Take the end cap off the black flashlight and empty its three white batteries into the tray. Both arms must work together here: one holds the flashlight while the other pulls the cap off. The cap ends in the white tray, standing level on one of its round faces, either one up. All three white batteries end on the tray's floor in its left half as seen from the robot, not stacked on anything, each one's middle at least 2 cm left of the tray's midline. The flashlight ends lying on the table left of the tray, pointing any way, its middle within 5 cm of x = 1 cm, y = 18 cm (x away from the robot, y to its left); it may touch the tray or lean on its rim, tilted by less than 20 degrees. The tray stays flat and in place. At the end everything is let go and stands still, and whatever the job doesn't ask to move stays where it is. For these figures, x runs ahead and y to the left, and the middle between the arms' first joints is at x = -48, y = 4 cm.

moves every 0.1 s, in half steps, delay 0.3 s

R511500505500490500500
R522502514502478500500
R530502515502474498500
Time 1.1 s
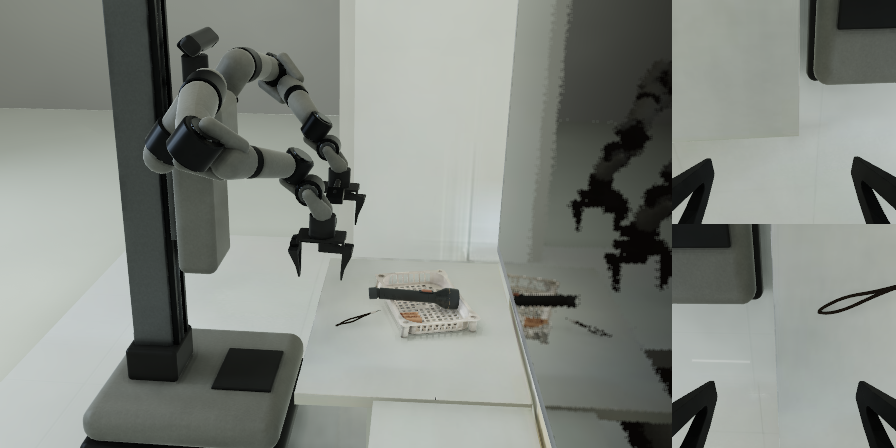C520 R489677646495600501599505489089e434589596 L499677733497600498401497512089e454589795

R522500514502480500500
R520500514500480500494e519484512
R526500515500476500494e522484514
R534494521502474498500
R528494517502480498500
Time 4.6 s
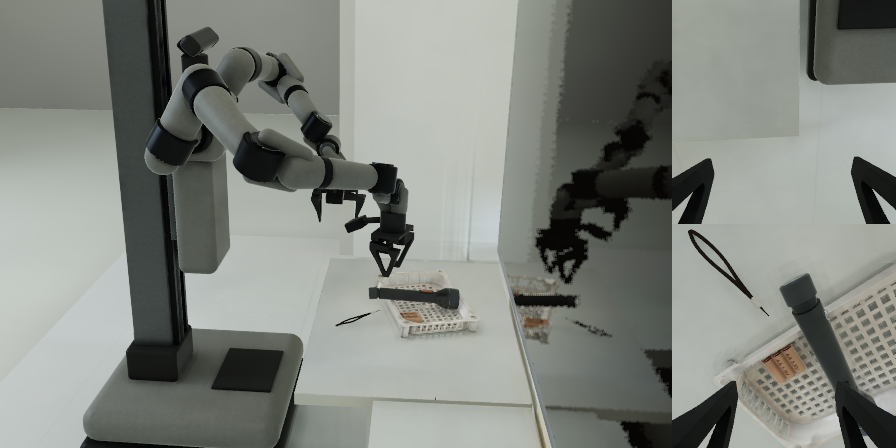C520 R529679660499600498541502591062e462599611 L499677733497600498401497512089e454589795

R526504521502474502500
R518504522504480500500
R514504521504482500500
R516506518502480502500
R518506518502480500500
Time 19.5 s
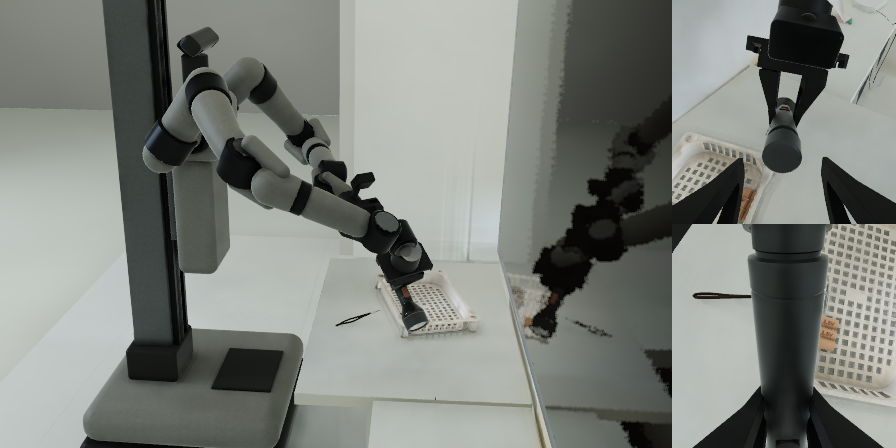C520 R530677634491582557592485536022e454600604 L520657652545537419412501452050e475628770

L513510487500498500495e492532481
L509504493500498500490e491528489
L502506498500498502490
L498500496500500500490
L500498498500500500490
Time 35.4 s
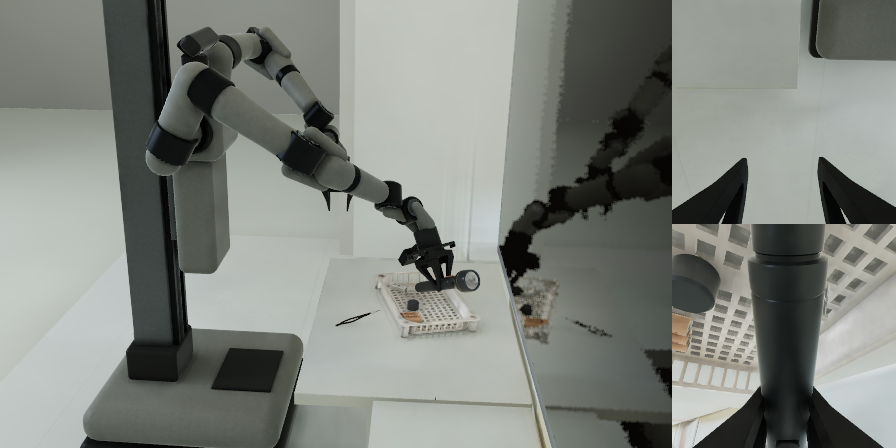C520 R560693666529585456582501557022e479606645 L499674750499600500400499508045e444571793

R511482505494500497500 L504496500
R509486505494500497500 L506496497
R511480507495500494500 L506496497
R512476503493502495500 L506498497
R512478503493502495500 L506498497
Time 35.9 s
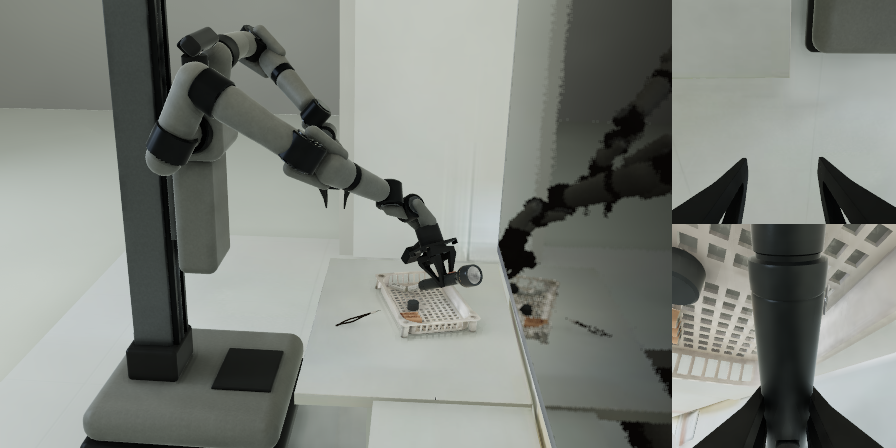C520 R562692668531583454582501557022e480606647 L497673753499600500400499509045e440570793

R513478505496500496500 L504498500
R510480503 L504498500
R510478499496500496500
R508482501
R509484505
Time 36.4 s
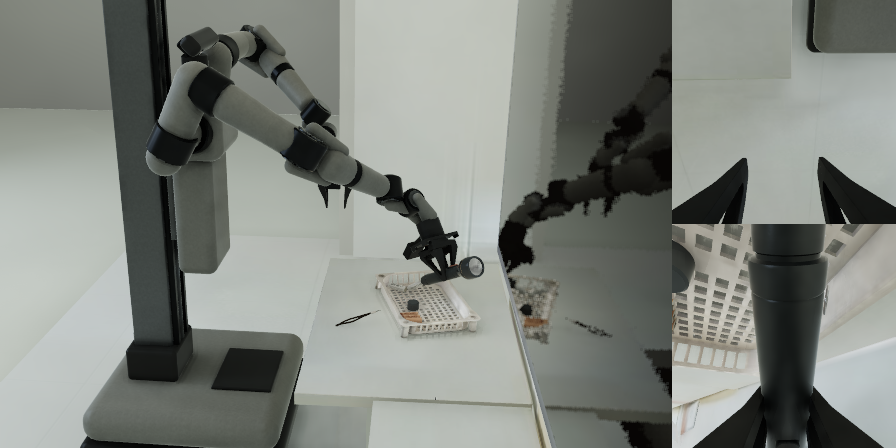C520 R564688670533581451583501556022e480605650 L498673753499600500401499510045e440570793

R506484503
R506484499
R506484497
R504484498
R502486500
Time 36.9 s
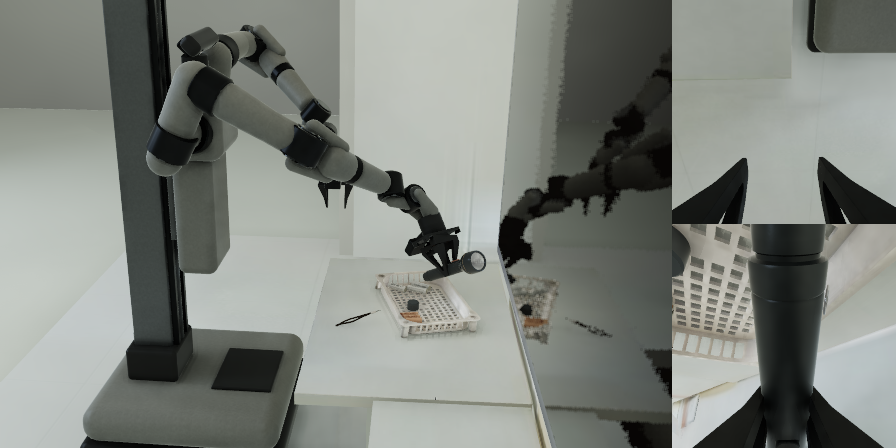C520 R565686670533580450583501556022e480604650 L498673753500600500401500510045e440570793

R502484502
R502486498502500502500
R504486496
R504486496
R504486498
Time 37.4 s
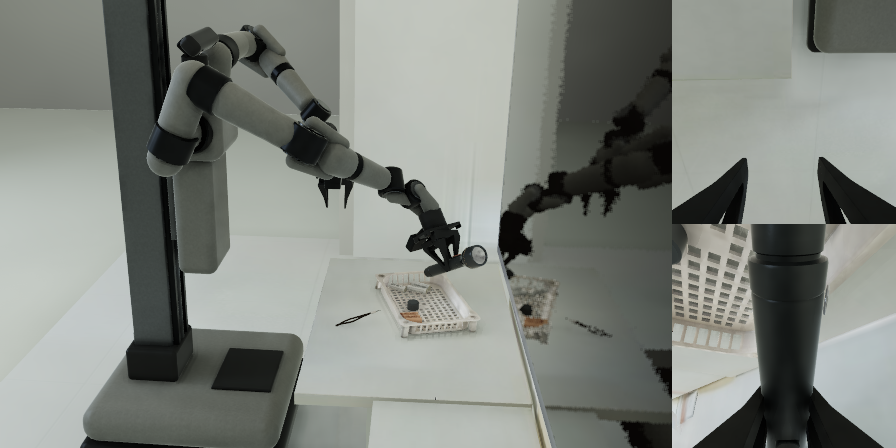C520 R565683671534580450582500557022e480602650 L498673753500600500401500510045e440570793

R502486500
R502488500
R502492498
R502494498
R502494498
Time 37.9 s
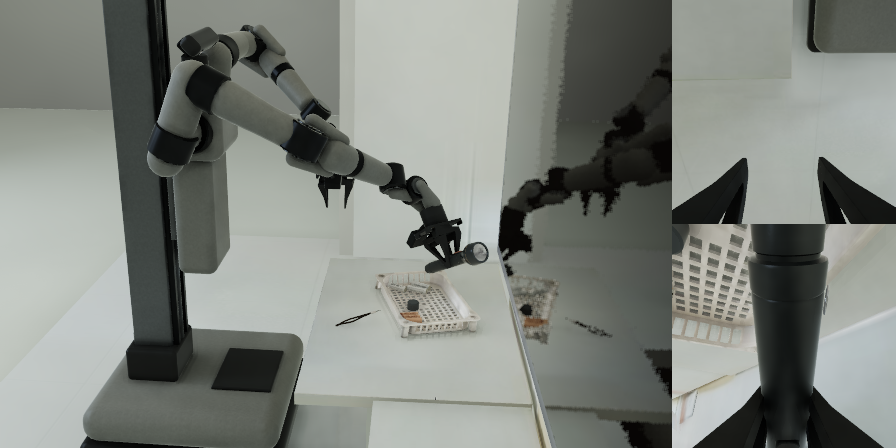C520 R566681671534580451582500557022e480601649 L498673753500600500401500510045e440570793

R502494498
R502494498
R502496498
hold
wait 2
R495502513504496504500
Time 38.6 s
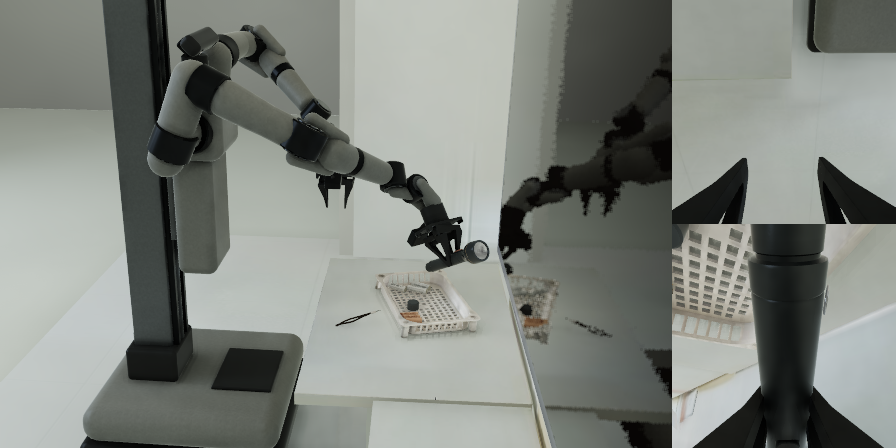C520 R566680670534580451582500557022e480600649 L498673753500600500401500510045e440570793

R490504523507490505500
R491504529504486504500
R493504527504486504500
R493506527504486504500
R494506517504490504500
R494504519504490504500
R492504523504488504500
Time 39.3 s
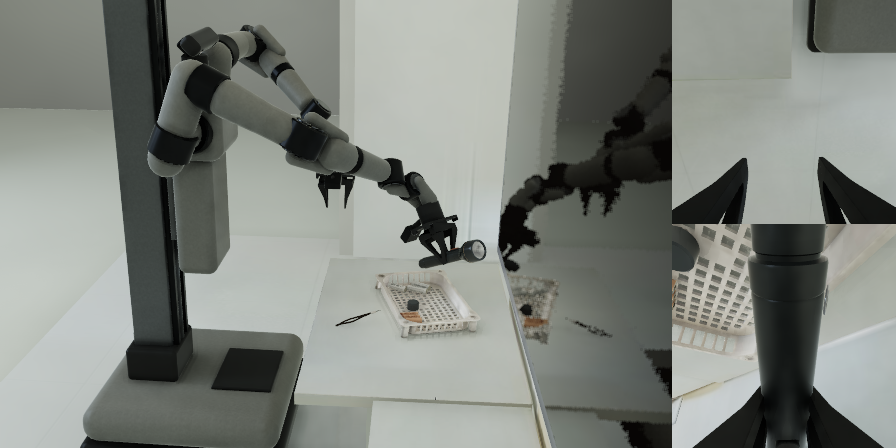C520 R563681676534584457577502564022e480600648 L498673753500600500401500510045e440570793

R493504529506486503500
R491504531506486503500
R491506527506488503500
R494504519504492502500
R496504521504492504500
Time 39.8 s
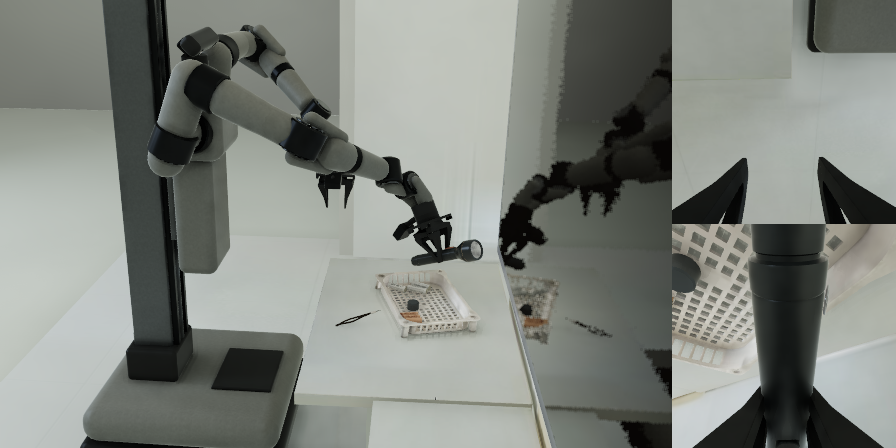C520 R561682682535586464570502572022e480599647 L498673753500600500401500510045e440570793

R493506525505488506500
R491508529507486505500
R489508529506486503500
R489508533506486503500
R491508525504490504500
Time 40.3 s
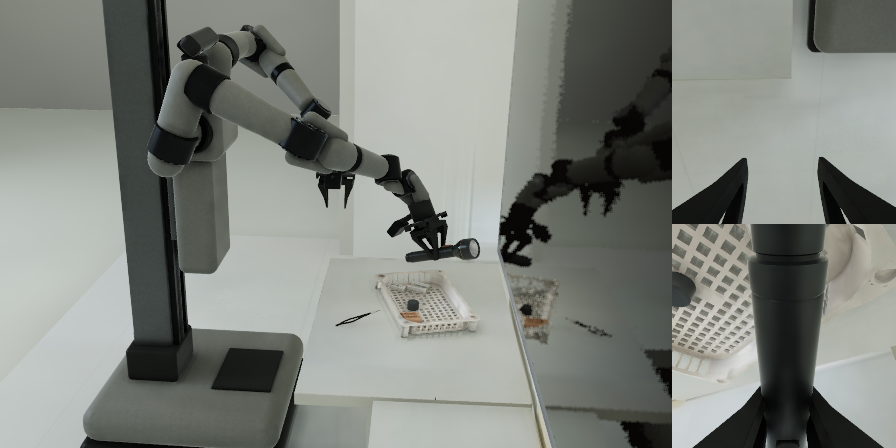C520 R559683687534589470563502578022e480599647 L498673753500600500401500510045e440570793

R492508523506492503500
R491508527507488505500
R489510533507486505500
R487512532507488505500
R488512535507486505500
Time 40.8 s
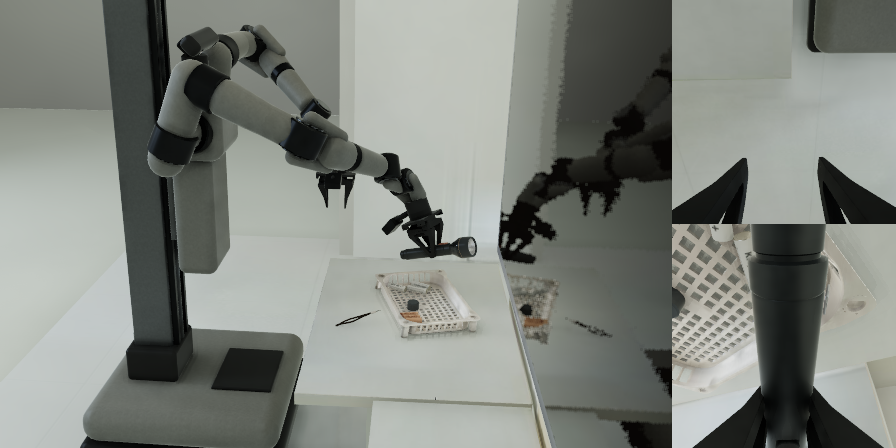C520 R558683693535591477554501584022e480599647 L498673753500600500401500510045e440570793

R493508525506490503500
R493508525504492504500
R491510527505490506500
R487512533507486505500
R487510533509486505500
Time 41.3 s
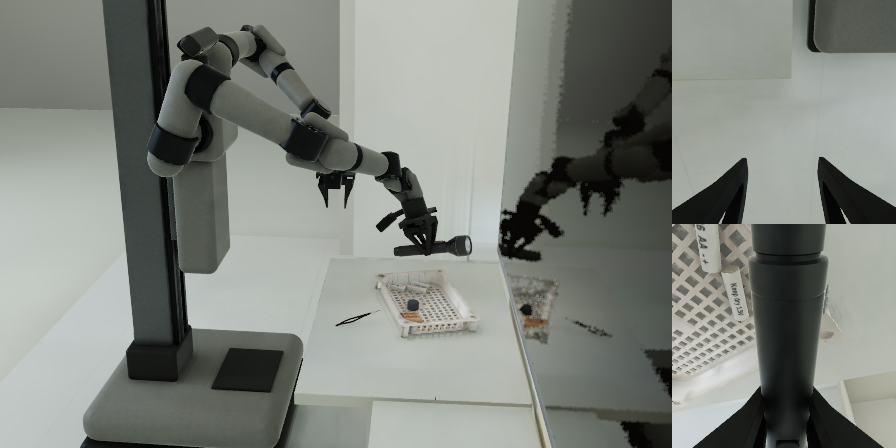C520 R555684699533593484545499589022e480600648 L498673753500600500401500510045e440570793

R489510531507488505500
R494508523504492504500
R493508525504490504500
R491510529504488504500
R491510531506488503500
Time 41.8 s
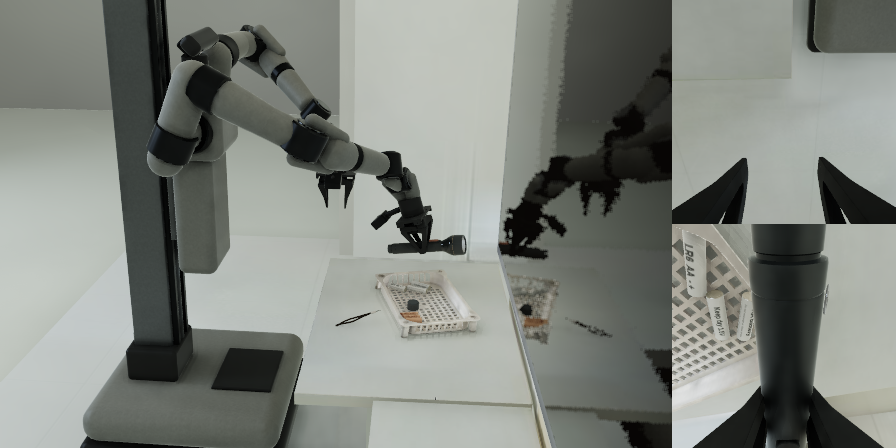C520 R552686706529595492536497593022e481601649 L498673753500600500401500510045e440570793

R489510533507486505500
R489510533507486505500
R494510523504492504500
R492512523504492504500
R491516525504490504500
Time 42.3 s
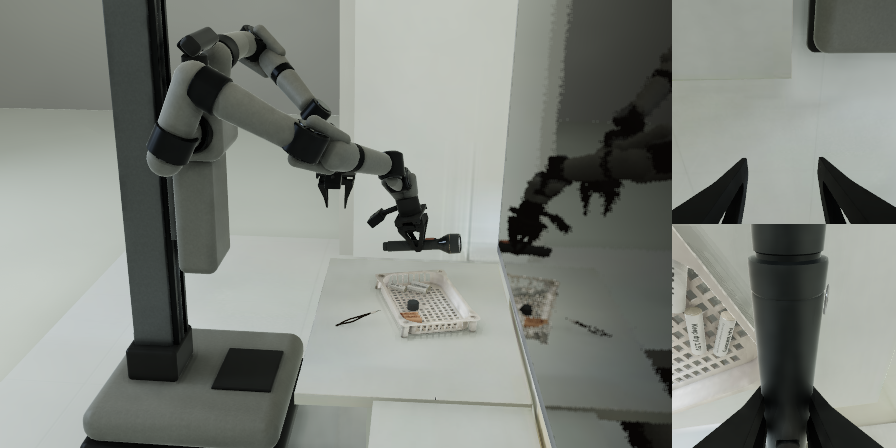C520 R550687712526597499526494596022e481602652 L498673753500600500401500510045e440570793

R489518531506488503500
R488518535507486505500
R487518533507486505500
R491514525504490504500
R492522517502496502500
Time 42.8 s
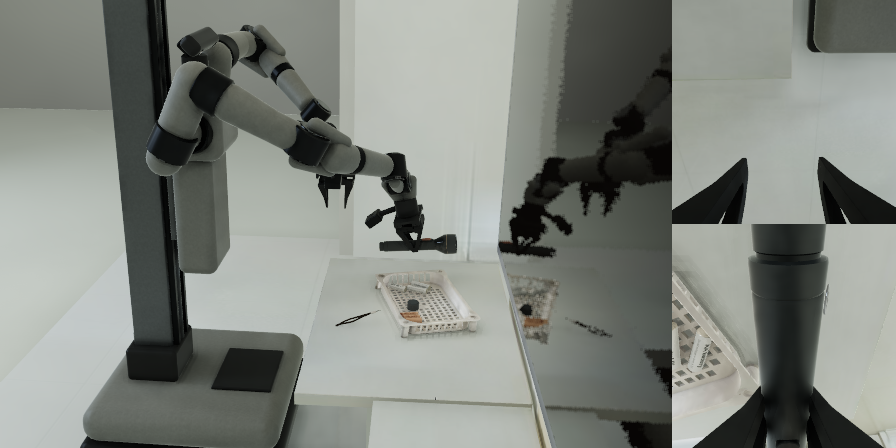C520 R548689717523597504517492598022e481604655 L498673753500600500401500510045e440570793

R497530512502498502500
R495536511
R493536511502498502500
R493534513
R495534511
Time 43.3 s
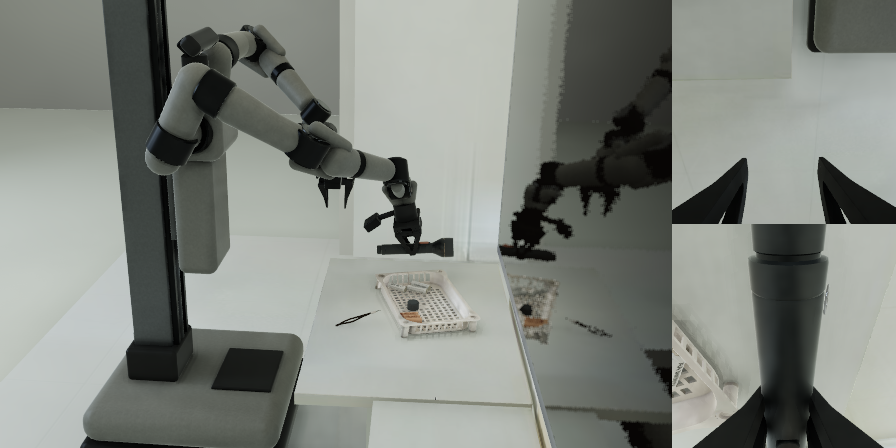C520 R547694721520598507512490599022e482607660 L498673753500600500401500510045e440570793

R495534509
R495534509
R495522507
R495518507
R497518508
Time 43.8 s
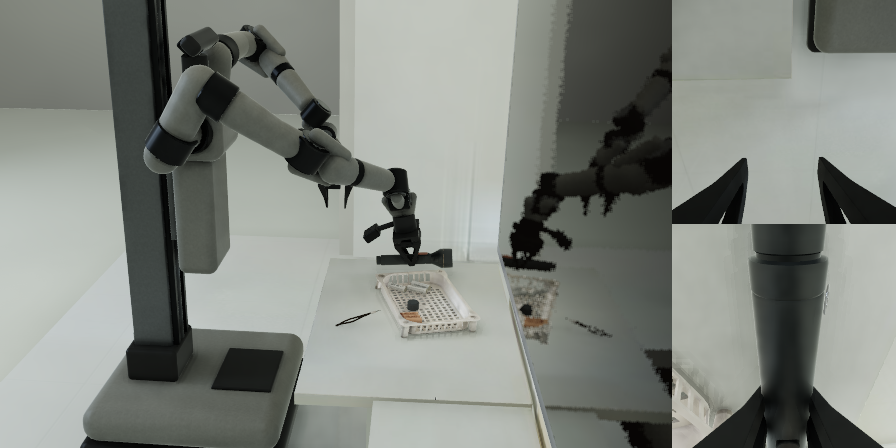C520 R547701722520598508511490599022e481611663 L498673753500600500401500510045e440570793

R495514507502498502530
R493508507502498502530
R497504506502498500520
R496504504
R496506504
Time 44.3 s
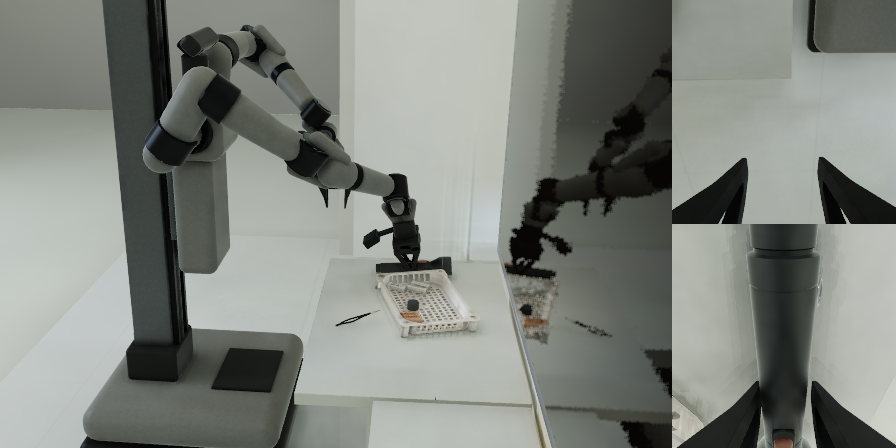C520 R547704722519598508510490599040e481612666 L498673753500600500401500510045e440570793

R498506502
R498506502
R496492502
R494478499
R496478498
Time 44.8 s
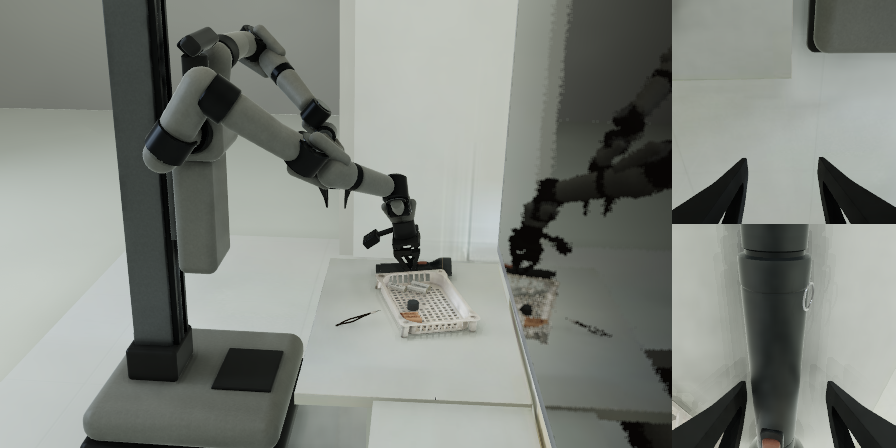C520 R547704722520598509510489599050e481612665 L498673753500600500401500510045e440570793

R507476487
R505474487
R503468492
R503466494
R503468490
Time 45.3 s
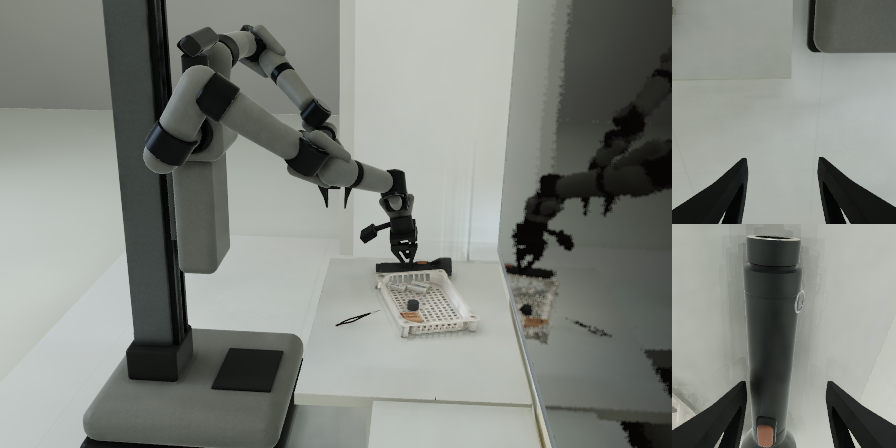C520 R545701724519598511509488599050e481611662 L498673753500600500401500510045e440570793

R503468490
R505478491
R503478492
R501474492
R503466492
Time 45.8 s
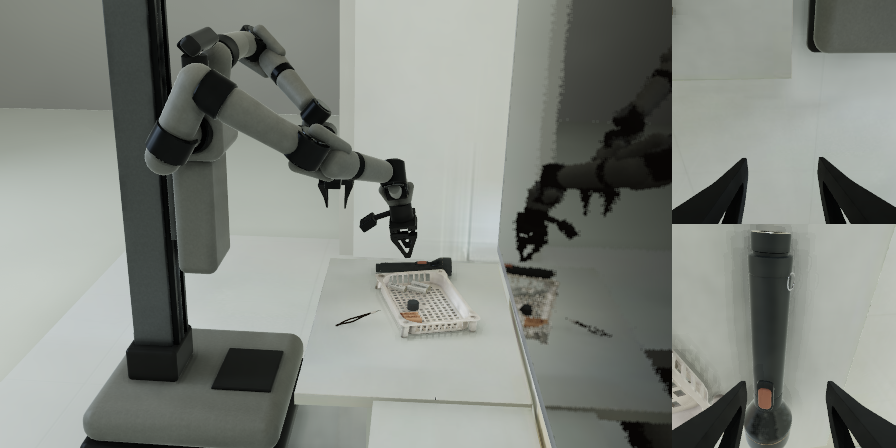C520 R544693724519598511509487599050e481607658 L498673753500600500401500510045e440570793

R503466492
R503466492
R503468494
R503474494
R503486494
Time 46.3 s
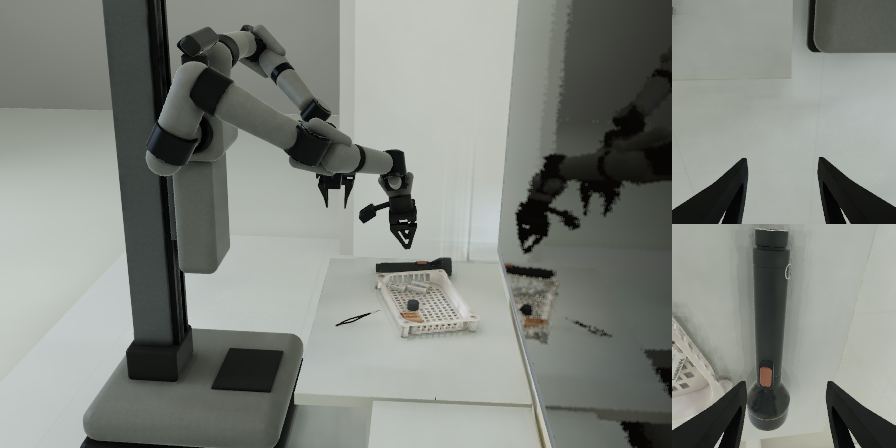C520 R544687723519598511509488599050e482604655 L498673753500600500401500510045e440570793

R503494494
R504496496
R504496496
R502496498
R502496498
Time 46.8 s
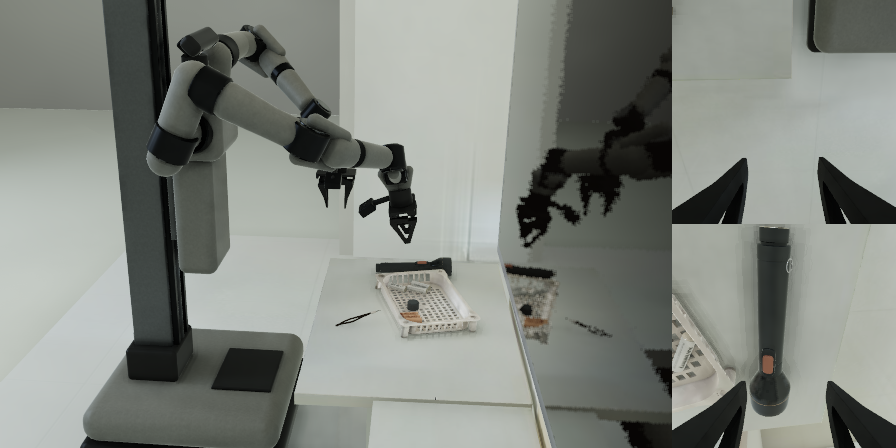C520 R544683723519598510509488599050e482601654 L498673753500600500401500510045e440570793

R502498498
hold
hold
hold
hold
hold
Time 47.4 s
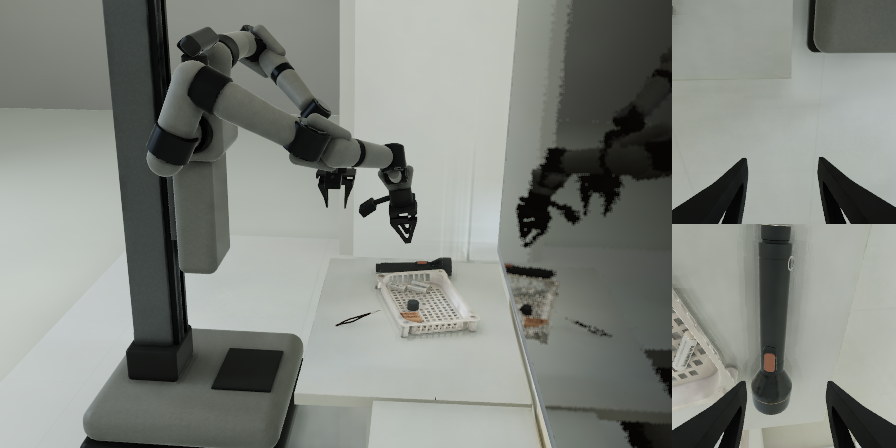C520 R544683722519598510509488599050e481601654 L498673753500600500401500510045e440570793

hold
hold
hold
hold
hold
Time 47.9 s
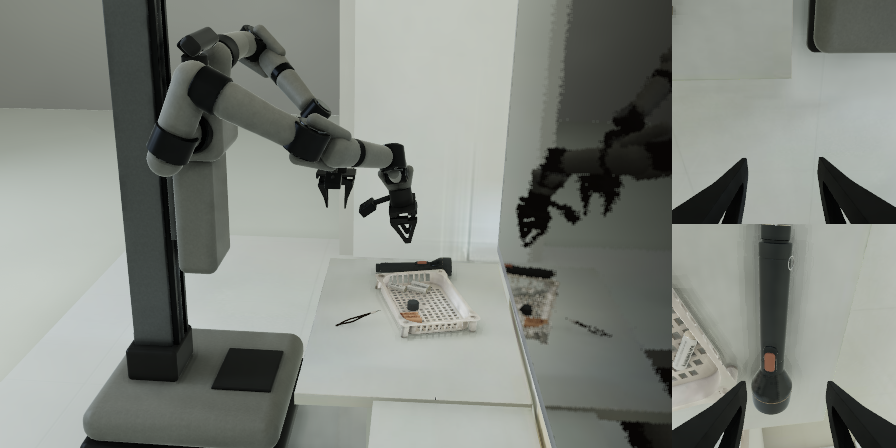C520 R544683722519598510509488599050e481601654 L498673753500600500401500510045e440570793

hold
hold
hold
hold
hold
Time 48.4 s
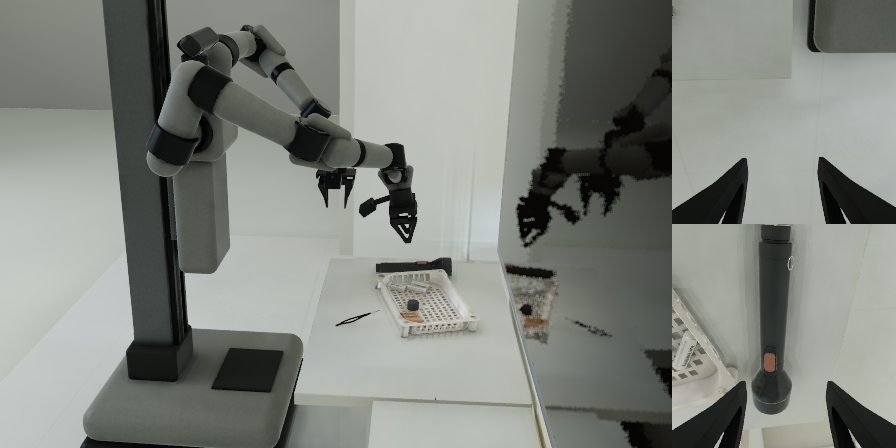C520 R544683722519598510509488599050e481601654 L498673753500600500401500510045e440570793

done
